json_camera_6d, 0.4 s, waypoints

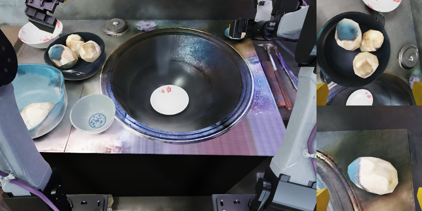R 325 -283 768, -18 -35 92, 98 -3 18, 93. L -278 -256 562, -21 15 97, 26 -94 20, 85. Camera 544, -1 -57 -82
{"right": {"position": [0.325, -0.283, 0.768], "rotation": [0.040, -0.935, -0.353, 0.983, -0.025, 0.180], "gripper": 0.093}, "left": {"position": [-0.278, -0.256, 0.562], "rotation": [-0.942, -0.293, -0.163, 0.258, -0.944, 0.203], "gripper": 0.085}}

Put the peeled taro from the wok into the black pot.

{"right": {"position": [0.315, -0.289, 0.794], "rotation": [0.020, -0.937, -0.348, 0.981, -0.049, 0.189], "gripper": 0.093}, "left": {"position": [-0.278, -0.256, 0.562], "rotation": [-0.942, -0.292, -0.163, 0.258, -0.945, 0.202], "gripper": 0.085}}
